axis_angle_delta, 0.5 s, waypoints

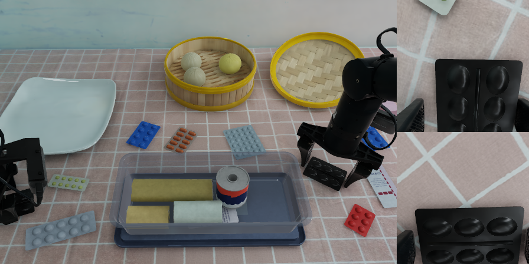R 401 -217 13, 0 0 -100, -59 -81 0, 77. L 341 366 13, 1 1 -100, -94 -35 -1, 62. Camera 19 40 526, 69 -2 -73, -2 -100 0

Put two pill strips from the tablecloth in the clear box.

right position: -0.3 0.1 -0.6; rotation: 0.01 -0.15 0.99 0.9; gripper: 3.0
left position: -0.4 -0.3 -0.6; rotation: -0.62 0.79 0.00 0.8; gripper: 1.3
